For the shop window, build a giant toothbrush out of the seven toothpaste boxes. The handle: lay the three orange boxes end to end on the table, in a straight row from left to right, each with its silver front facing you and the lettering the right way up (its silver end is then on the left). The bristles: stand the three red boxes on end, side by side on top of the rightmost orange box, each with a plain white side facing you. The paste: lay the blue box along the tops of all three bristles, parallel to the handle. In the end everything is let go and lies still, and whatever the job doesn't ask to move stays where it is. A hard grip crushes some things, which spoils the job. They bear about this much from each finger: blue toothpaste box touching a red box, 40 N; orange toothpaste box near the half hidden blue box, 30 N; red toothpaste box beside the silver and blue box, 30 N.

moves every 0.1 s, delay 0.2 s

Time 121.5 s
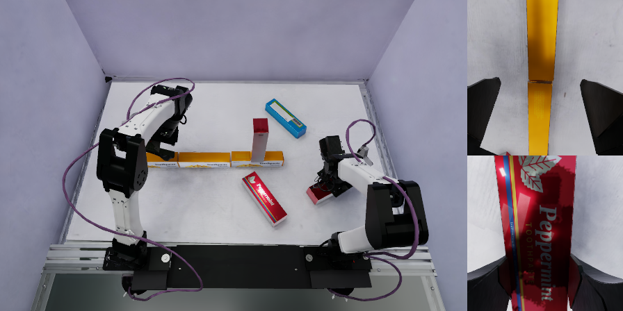C560 R586737353545587522545500411052 L438716379451587500501500600091

R501486500
R499470500
R498454503500500501500
R484447510498501512500
R471450511493502523500
R459460507488503533500
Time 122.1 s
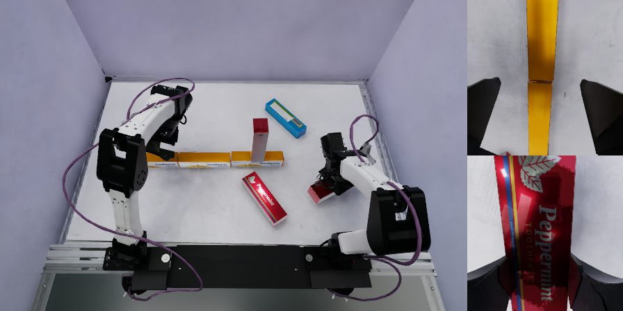C560 R586730353544587522545499411052 L438716379451587500501500600091

R452468501483504538500
R447472498481505541500
R444469498481506543500
R444465502483508545500
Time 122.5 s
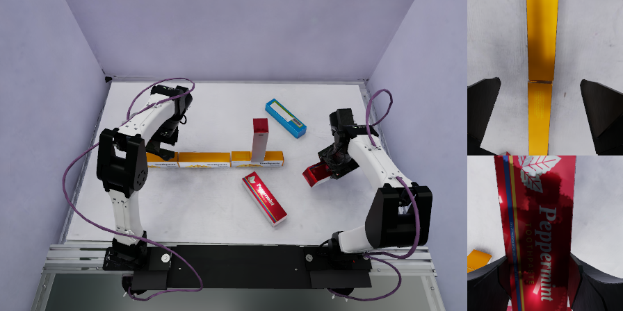C560 R577716359521596516543506410052 L438716379451587500501500600091

R445462504483510546500
R447461508483512547500
R450460511483513547500
R454459516484514548500
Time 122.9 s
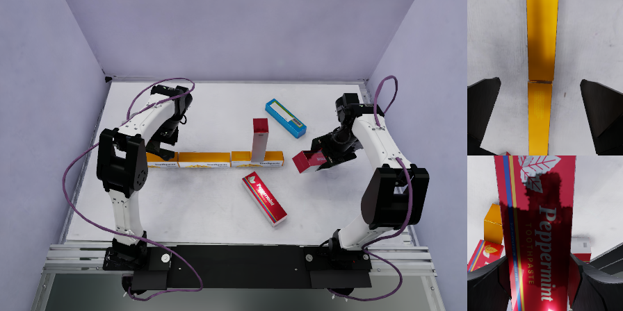C560 R564708362485599503535508407052 L438716379451587500501500600091

R457458520484515548500
R462457527485517549500
R465456533485518549500
R463466532487517545500
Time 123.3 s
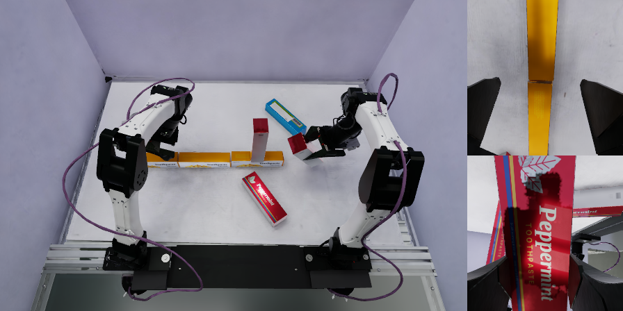C560 R554701368449586495522507403052 L438716379451587500501500600091

R461475530489515540500
R460487521493511530500
R460499514495508522500
R462504508495504516500
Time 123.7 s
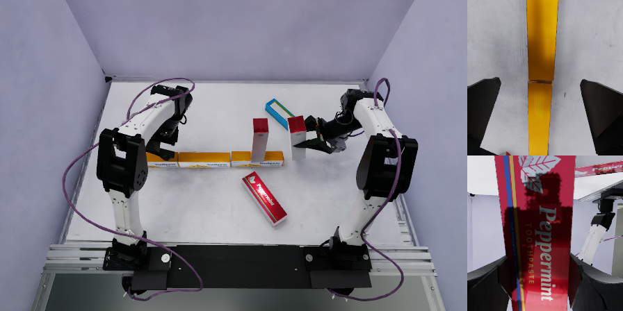C560 R547697377424565497506503400052 L438716379451587500501500600091

R467503507497503513500
R476496507498503512500
R482494505498503511500
R487490503498502511500
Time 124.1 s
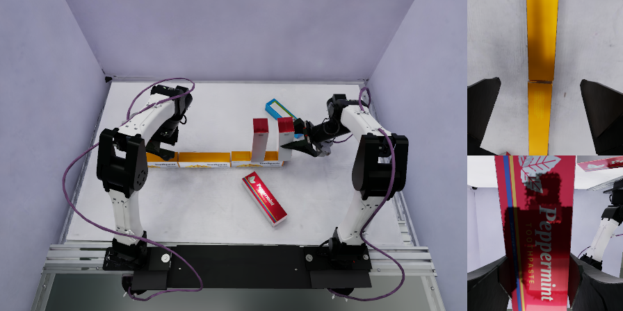C560 R538702378420560498503501400052 L438716379451587500501500600091

R489487502498502511500
R490486500498501511500
R490486498497501511500
R490485497497500510500
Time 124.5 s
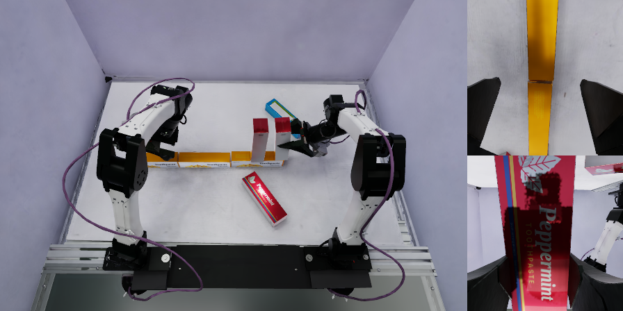C560 R537704380419559500501502400052 L438716379451587500501500600091

R490484497497500510500
R491485497497500510500
R493487498498500508500
R496489498499500506500
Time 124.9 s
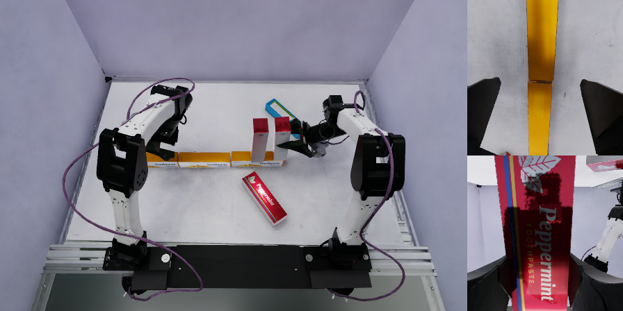C560 R535703380417556500500500400052 L438716379451587500501500600091

R498493499499500504500
R499495499
R500498499
hold
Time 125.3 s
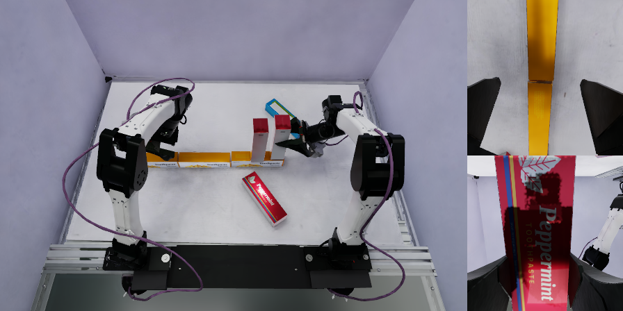C560 R534701380414552500500499400052 L438716379451587500501500600091

hold
hold
hold
hold
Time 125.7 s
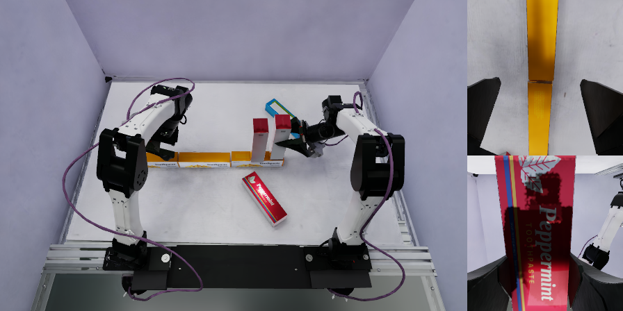C560 R534700380414551499500499400052 L438716379451587500501500600091

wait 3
R498502500
R495503500501499500500
R492506500
R490509501501500501500
R491511501
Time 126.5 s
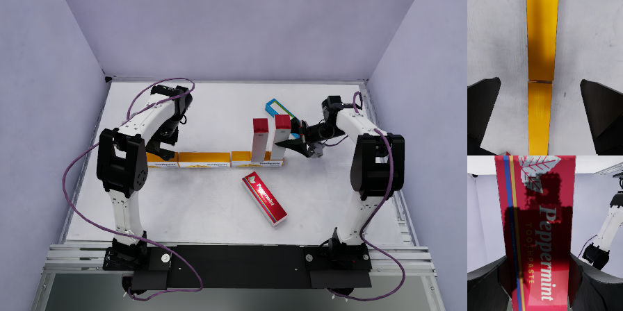C560 R534700379414551499500498400052 L438716379451587500501500600091

R493510503
R495507505
R496506505
R497506504
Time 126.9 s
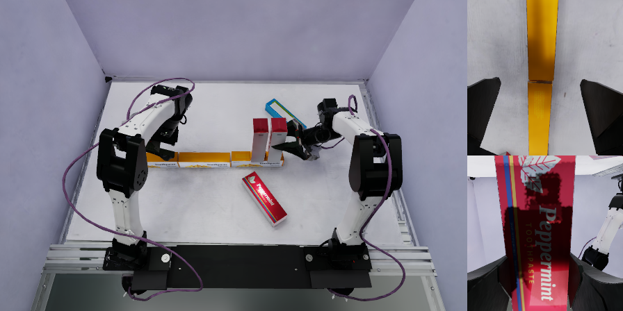C560 R532703378414551498501497400052 L438716379451587500501500600091

R498506503
R498505503
R498505502
R498505502
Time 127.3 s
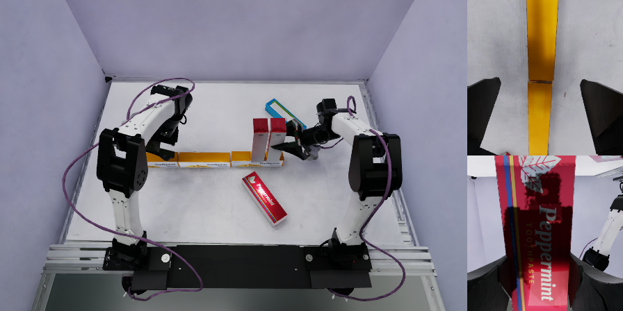C560 R531704379414551499500498400052 L438716379451587500501500600091

R498504502
R498504502
R498503501
R499503501
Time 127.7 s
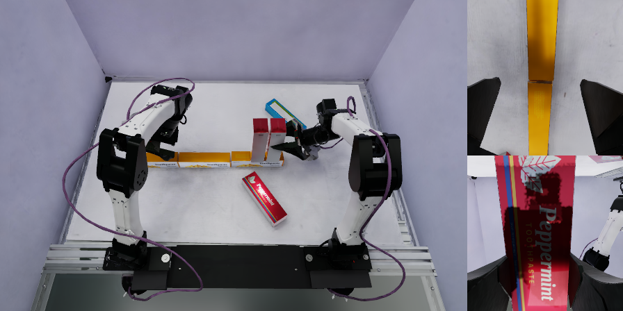C560 R531704379414551499500499400052 L438716379451587500501500600091

R500503501
R500502501
R500502500
R500502500
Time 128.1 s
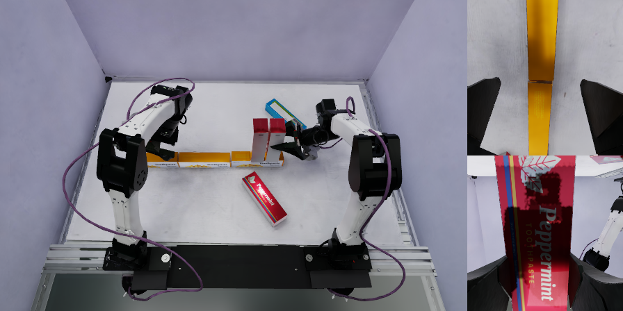C560 R531704379414551500500499400052 L438716379451587500501500600091

hold
hold
hold
hold
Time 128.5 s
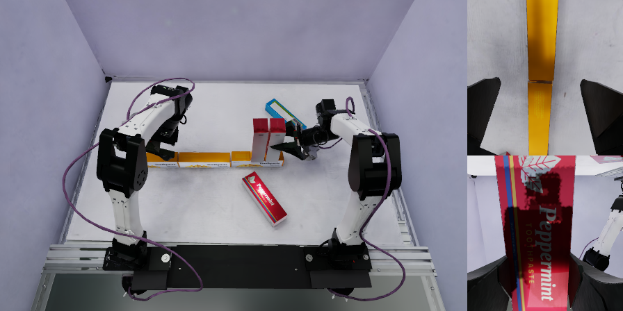C560 R531705379413550499500499400052 L438716379451587500501500600091

hold
R501501500500500500540
R501502500500500500540
R501502500500500500531
R501503501
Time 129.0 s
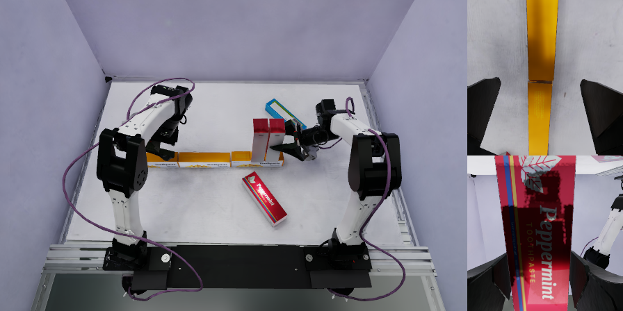C560 R530704379413549499500499400075 L438716379451587500501500600091

R501503500
R501502500
hold
R506500500 L506500497499504500500
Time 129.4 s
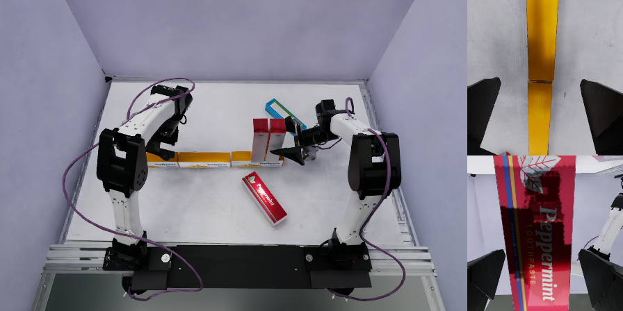C560 R530705379413549499500498400091 L438716379451587500501500600091

R511499500 L513499494498508499500
R523496500501500498500 L528498485496519498500
R534492500 L540497476494528497500
R544487507506498496500 L550495465493538496500
R547485512511494495500 L555490462494543494500
R536491520522487491500 L553489458494546493500
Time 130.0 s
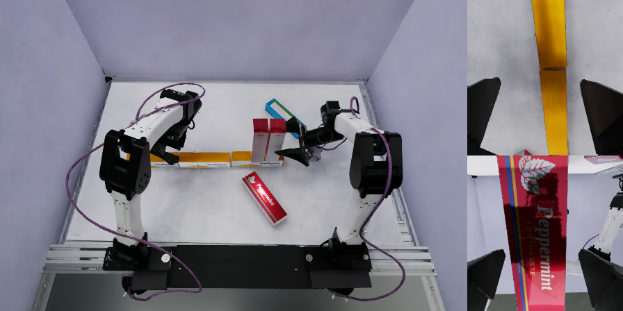C560 R538704380413549500499499400091 L448717372452587505523507597091

R525500525530481487500 L551490457493548493500
R514508529536477484500 L545493455491549495500
R511511533539475482500 L542495454491550496500
R509514535541474481500 L537496454490551497500
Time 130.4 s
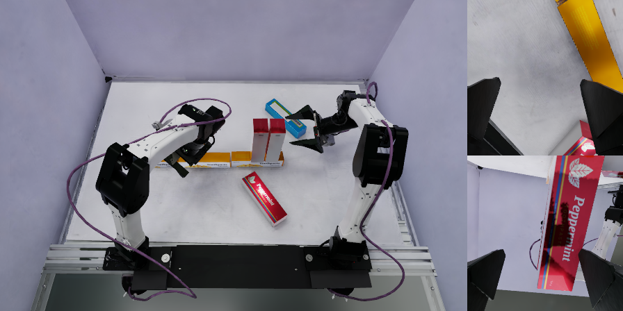C560 R547702389415553503508519402091 L462714360460590517560512579091

R505517536542473480500 L533496455490552498500
R503519534543472479500 L530495460490553498500
R504519534544471478500 L528495464490553499500
R505518534545471477500 L525494469489554500500
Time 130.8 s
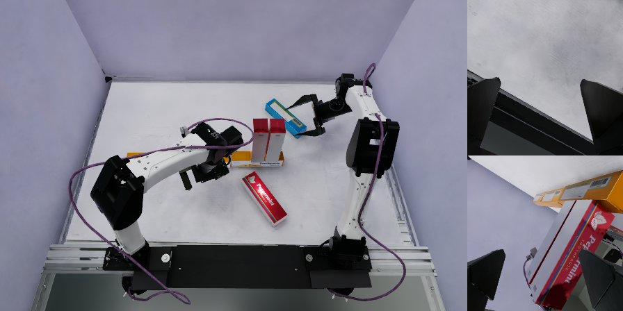C560 R549705401423563508533551420091 L473714344471592525591519538091

R507516535547470476500 L524494474489554502500
R507514534548470475500 L523493480488555503500
R508511535549470475500 L525492485489555503500
R508507535549470474500 L528490492489555503500
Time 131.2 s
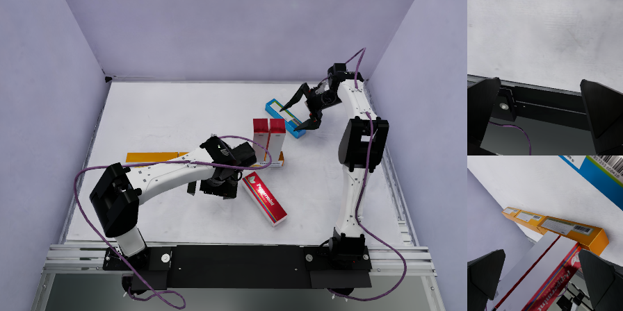C560 R548711409431571514560567456091 L479713334481595526596523486091

R509502537550471473500 L531491496489555504500
R510496534551471472500 L531494500488555505500
R510489530551472471500 L530495501488555506500
R510476530552473470500 L530496505488555506500
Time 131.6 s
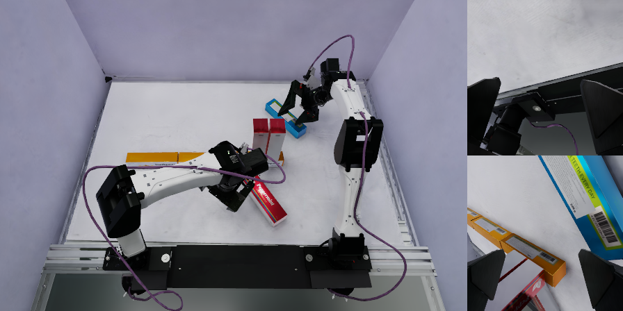C560 R549719415441576525580560506091 L487710331490597523572523434091

R510463535554474470500 L531496507488556506500
R510461536551477472500 L533498509489556506500
R510466534547480474500 L534500510489556506500
R510482529535487480500 L536502510489556505500
